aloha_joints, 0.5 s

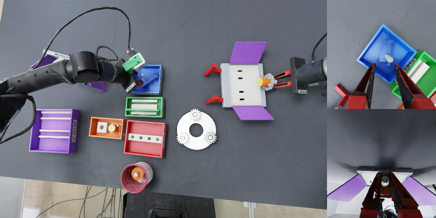R joints 18 130 -133 38 -71 72, 465 -455 39, 2 56 -83, -100 -1 -3, 15. L joints -23 166 -94 23 66 -18, 494 9 59, 15 -28 -95, -84 -54 2, 39. Camera 297 -210 676, 13 19 -97, 1 -98 -19
[-0.402, 2.891, -1.642, 0.403, 1.144, -0.307, 0.46, 0.308, 2.267, -2.315, 0.661, -1.234, 1.252, 0.18]

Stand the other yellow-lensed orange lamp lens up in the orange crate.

[-0.402, 2.891, -1.642, 0.403, 1.144, -0.307, 0.46, 0.193, 1.994, -1.824, 0.764, -0.651, 1.101, 0.00]
